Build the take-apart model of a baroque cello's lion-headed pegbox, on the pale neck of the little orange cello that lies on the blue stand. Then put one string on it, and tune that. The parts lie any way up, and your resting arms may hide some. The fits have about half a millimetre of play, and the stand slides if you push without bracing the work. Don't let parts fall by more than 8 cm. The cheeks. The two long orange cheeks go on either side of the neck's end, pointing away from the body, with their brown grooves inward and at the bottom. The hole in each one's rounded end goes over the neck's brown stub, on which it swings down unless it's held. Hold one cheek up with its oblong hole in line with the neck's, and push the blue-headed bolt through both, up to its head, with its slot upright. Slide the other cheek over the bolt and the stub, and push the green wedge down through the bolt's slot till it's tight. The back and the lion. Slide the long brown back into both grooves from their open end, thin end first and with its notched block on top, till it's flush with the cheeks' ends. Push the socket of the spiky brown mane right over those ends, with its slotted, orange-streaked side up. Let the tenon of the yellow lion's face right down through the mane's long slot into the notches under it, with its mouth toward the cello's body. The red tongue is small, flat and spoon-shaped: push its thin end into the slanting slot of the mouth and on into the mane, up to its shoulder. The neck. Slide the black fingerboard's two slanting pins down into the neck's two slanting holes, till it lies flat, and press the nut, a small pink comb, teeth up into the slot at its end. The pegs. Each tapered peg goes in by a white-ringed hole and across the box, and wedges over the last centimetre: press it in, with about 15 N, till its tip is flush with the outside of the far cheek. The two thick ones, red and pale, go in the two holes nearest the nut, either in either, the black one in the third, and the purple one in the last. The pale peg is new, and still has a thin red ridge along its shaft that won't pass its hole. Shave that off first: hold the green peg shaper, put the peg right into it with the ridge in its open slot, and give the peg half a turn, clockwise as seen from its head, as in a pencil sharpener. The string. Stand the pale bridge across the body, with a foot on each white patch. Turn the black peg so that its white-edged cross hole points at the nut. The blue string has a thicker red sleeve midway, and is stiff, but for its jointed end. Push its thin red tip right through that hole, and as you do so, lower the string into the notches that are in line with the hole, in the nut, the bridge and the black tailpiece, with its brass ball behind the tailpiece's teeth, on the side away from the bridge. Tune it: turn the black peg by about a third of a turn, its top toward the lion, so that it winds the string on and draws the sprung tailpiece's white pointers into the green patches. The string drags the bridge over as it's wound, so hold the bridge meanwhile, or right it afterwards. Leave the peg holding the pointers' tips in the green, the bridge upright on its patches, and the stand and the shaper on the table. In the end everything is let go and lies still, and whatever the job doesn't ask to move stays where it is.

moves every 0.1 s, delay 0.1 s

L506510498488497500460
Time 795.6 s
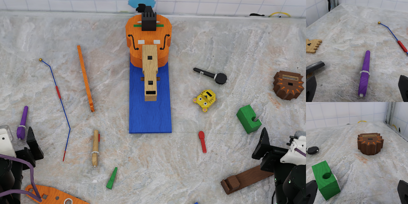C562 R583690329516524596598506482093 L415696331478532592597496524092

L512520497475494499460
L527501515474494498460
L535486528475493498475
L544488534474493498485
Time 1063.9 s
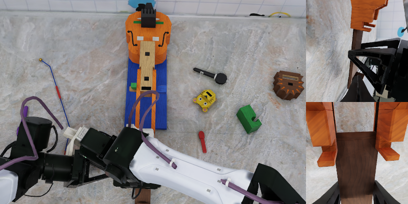C562 R497697304512598514599488495036 L480689304593536501536407493000

R500503500
R500503499
R500503498
R500503497
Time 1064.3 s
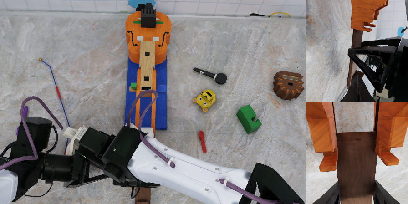C562 R497697305514598516599487494036 L480689304593536501536407493000

R501503497
R501502498
R501502498
R501502498
R501502498
R501501499
R501501499
R501501499
R501501498
R501501498
R501501499
hold
R500501499499499501490
R498501499499499502490
R499501501
R499500503500498503490
R498499507500498503490
R498498511501498503490
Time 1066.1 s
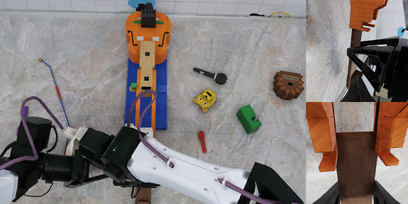C562 R498698305514598516599486496036 L480689304593536501536407493000

R498496516501499503490
R497496520501500504490
R497496520501501504490
R496497516502501503490
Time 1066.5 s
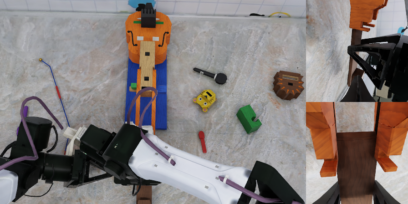C562 R498697307513598515599487497036 L480689304593536501536407493000

R497498512
R497498510
R497498510
R497498510
R497498509
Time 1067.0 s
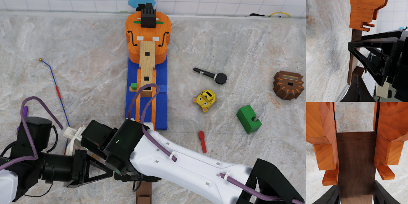C562 R498697308513598515599488496036 L480689304593536501536407493000

R497499507
R497499505
R497499504
R497499504
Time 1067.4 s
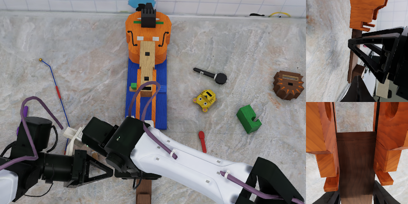C562 R498697309512598515599488496036 L480689304593536501536407493000

R497499503
R497500502
R497500502
R498500502
R498500501
R498500498499500500490 L500500499
R498500495498499500490 L501500499
R498501494
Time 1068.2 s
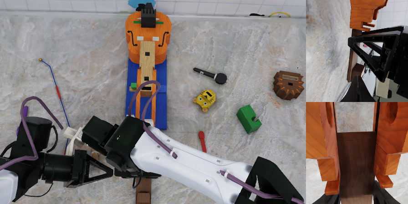C562 R498697310513598516599488496036 L480689304593536501536407493000

R498501494
R499501498499499500516
R500501501500500500516
R500501500500500500515
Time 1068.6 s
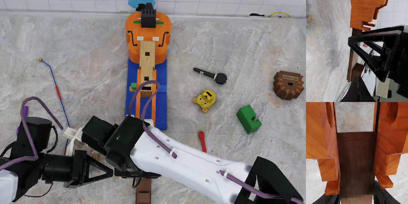C562 R497697310512598517599489496050 L480689303593536501536407493000

R502500498
R497501488500500504500 L498510514498498509500
R492503478500500508500 L496520528495496519500
R493506468499500510500 L496526550493497528500
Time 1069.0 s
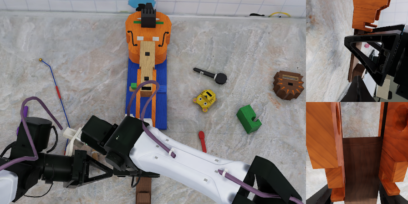C562 R497700310511598518599490496051 L480691309590545503545411497000

R493500462500500513500 L497530563492498535500
R493495456499500514500 L499529570493501536500
R494495454497500513500 L499528569493503536500
R496496459497500512500 L504528558495504528500
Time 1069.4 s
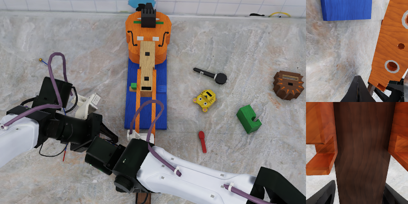C562 R496702301504598520600496498051 L482694333574567504567426499000

R499497462496500510500 L508530546496504522500
R501496470496500507500 L510534518495504513500
R501493478496500505500 L512536502494504508500
R501492483496501504500 L507528493495503505500
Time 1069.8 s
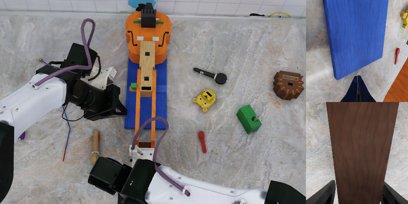C562 R496703295499598520600501499051 L487700346564577503577436497000

R503492484496501504500 L503520496496502503500
R504492484495501503500 L500515498497501503500
R504492484495501503500 L499514499497501502500
R503492484495501503500 L499514499497501502500
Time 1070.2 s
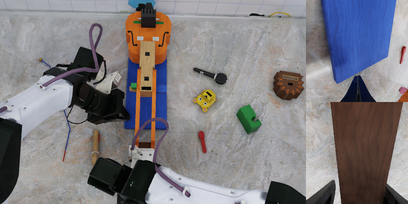C562 R496703295499598520600502499051 L488702345563577501577437497000

R503492484496501503500 L499514498497501502500
R503493486496500502500 L499512499497501502500
R503497489497500501500 L500507500
R504501493
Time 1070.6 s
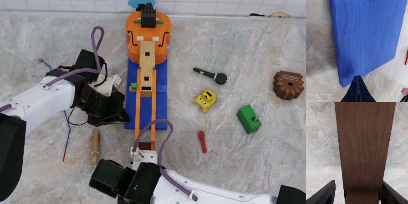C562 R495701292494598518600506499051 L487706344562578499578438499000

R505503496 L501497501
R504501498 L501497501
R503500499
R502500499
